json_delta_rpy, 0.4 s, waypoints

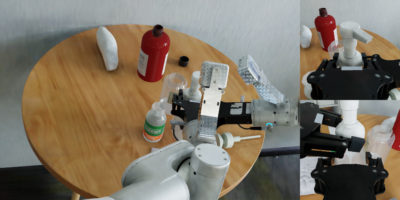R 555 -40 65, 30 88 -38, 94 -33 0, 62. L 554 -34 118, 93 -16 -33, -17 -98 0, 41. Camera -2 202 717, 67 -18 -73, -11 -98 13

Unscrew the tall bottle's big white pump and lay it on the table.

{"right": {"position": {"x": -0.3, "y": -0.2, "z": -0.1}, "rotation": {"roll": 0.0, "pitch": 0.1, "yaw": 0.0}, "grip": 0.30}, "left": {"position": {"x": 1.6, "y": 1.6, "z": 147.0}, "rotation": {"roll": 0.1, "pitch": -0.4, "yaw": -23.6}, "grip": 0.00}}
